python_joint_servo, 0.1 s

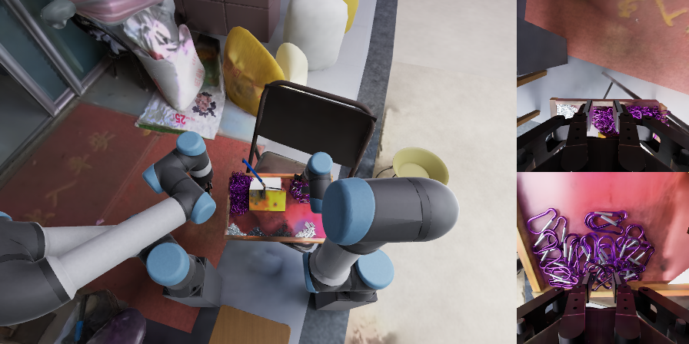R joints -177 -87 147 -167 -91 -176, 381 -164 60, 29 -1 -96, 3 100 0, 25. L joints -223 -119 140 -111 -90 -134, 281 229 172, 0 0 -100, 100 2 0, 26. Camera -176 13 1062, 52 3 -86, 2 -100 -2
right.servo_j([-3.098, -1.510, 2.562, -2.914, -1.591, -3.066])
right.gripper.move(0.025)
left.servo_j([-3.894, -2.080, 2.436, -1.929, -1.573, -2.340])
left.gripper.move(0.026)

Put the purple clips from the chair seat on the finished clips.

right.servo_j([-3.118, -1.521, 2.596, -2.941, -1.585, -3.085])
right.gripper.move(0.000)
